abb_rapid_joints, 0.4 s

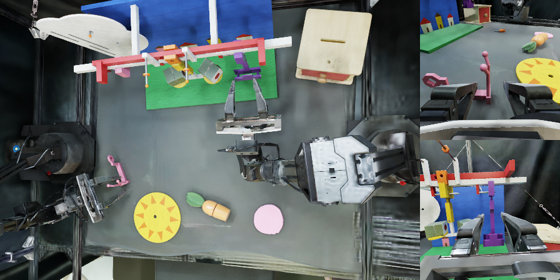R joints 7 28 35 -98 114 150, 158 -129 205, 91 4 42, 5 -100 0, 40. L joints -88 24 65 -112 -74 -1, -96 272 28, 38 -87 -31, -91 -41 2, 39. Camera 1 -209 875, 5 23 -97, 1 -97 -23
T_ROB_R: MoveAbsJ [6.7,27.5,34.8,-97.8,113.9,150.2], vmax, fine, tool0;
T_ROB_R: g_MoveTo 40.0;
T_ROB_L: MoveAbsJ [-88.1,24.2,64.6,-112.1,-73.5,-0.8], vmax, fine, tool0;
T_ROB_L: g_MoveTo 38.6;

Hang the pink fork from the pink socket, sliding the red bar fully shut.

T_ROB_R: g_MoveTo 40.3;
T_ROB_L: MoveAbsJ [-87.4,24.6,64.8,-111.1,-73.4,-1.2], vmax, fine, tool0;
T_ROB_L: g_MoveTo 38.8;
